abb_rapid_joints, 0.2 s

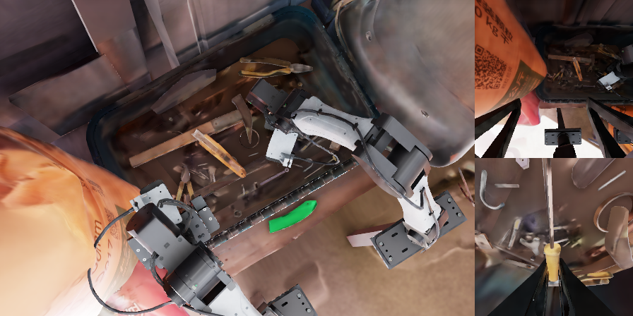R joints 21 121 76 -42 9 -113, 366 -89 763, 10 -13 -99, 73 69 -1, 18. L joints 13 78 98 -83 7 12, 281 248 1087, 46 -1 -89, 0 -100 1, 98. Camera 164 174 2222, 13 -8 -99, -52 -85 0
T_ROB_R: MoveAbsJ [20.5,120.5,75.6,-42.3,9.0,-113.0], vmax, fine, tool0;
T_ROB_R: g_MoveTo 17.5;
T_ROB_L: MoveAbsJ [13.4,77.9,97.5,-83.0,6.5,11.8], vmax, fine, tool0;
T_ROB_L: g_MoveTo 98.2;

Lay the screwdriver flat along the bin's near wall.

T_ROB_R: MoveAbsJ [21.6,115.6,77.9,-51.7,9.7,-94.2], vmax, fine, tool0;
T_ROB_R: g_MoveTo 0.0;
